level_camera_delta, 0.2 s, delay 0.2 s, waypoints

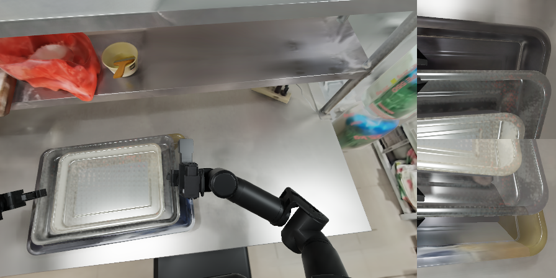R -111 819 208, -37 88 30, 93 35 14, 12. L -588 817 136, 25 89 39, 93 -33 14, 13. Camera 909, 2 92 40, 100 -2 0

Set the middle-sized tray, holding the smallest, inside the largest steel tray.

R501523496499501499488 L503522497499501499487
